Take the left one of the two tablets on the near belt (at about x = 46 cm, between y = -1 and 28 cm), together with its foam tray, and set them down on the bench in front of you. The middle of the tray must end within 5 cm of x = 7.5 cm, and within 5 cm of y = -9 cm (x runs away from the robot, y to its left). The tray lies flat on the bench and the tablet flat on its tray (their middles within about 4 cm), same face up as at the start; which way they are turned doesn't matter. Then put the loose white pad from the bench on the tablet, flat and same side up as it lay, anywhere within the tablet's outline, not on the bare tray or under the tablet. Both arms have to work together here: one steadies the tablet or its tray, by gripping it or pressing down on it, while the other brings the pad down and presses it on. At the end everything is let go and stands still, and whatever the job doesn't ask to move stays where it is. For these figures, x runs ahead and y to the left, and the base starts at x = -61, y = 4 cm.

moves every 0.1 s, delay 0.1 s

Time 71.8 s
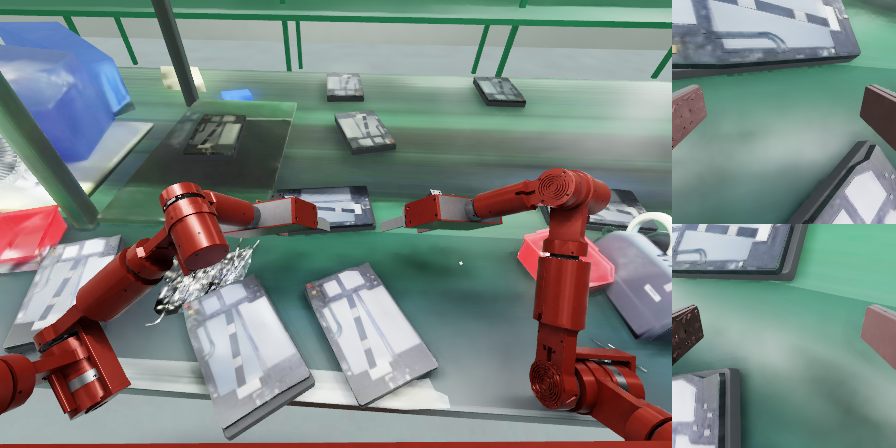C545 R536623372451573548587538532094e579615290 L486622369542573555591463480094e408607300 E500545

B517508502
B517508502
B516507501
B516507501
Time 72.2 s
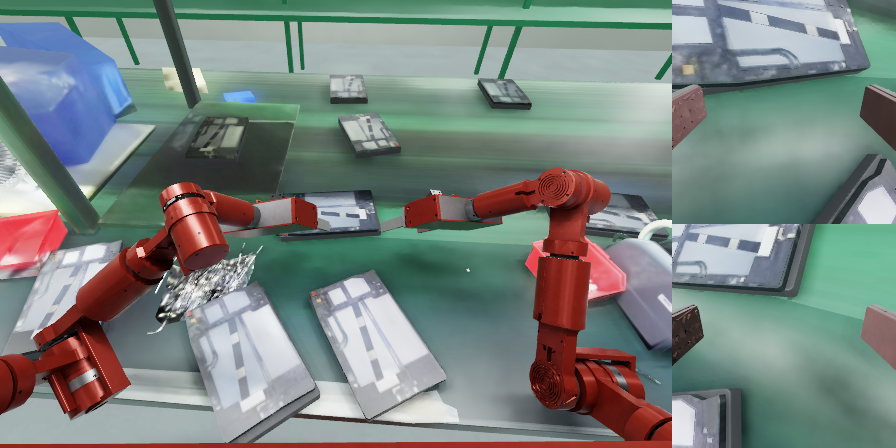C545 R536623372451573548587538532094e579615289 L486622369542573555591463480094e408607300 E500545

B516507502
B517508502
B517508501
B517508501
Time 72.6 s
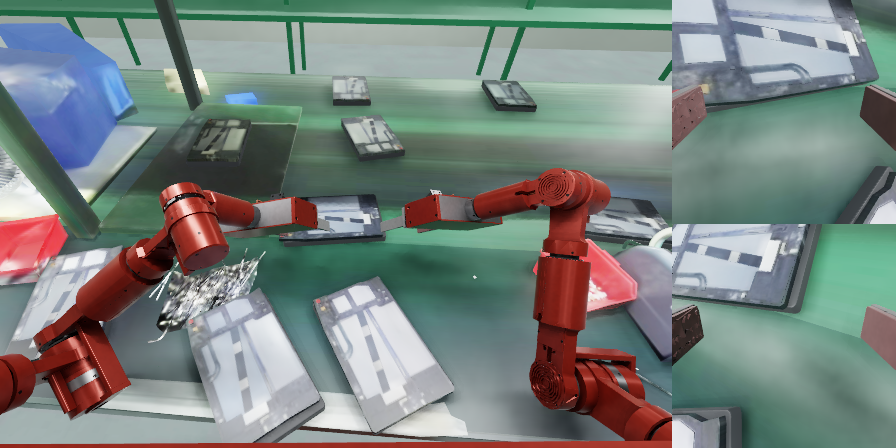C545 R536623372451573548587538532094e579615290 L486622369542573555591463480094e408607300 E500545

B517508502
B516508502
B516508502
B516508501
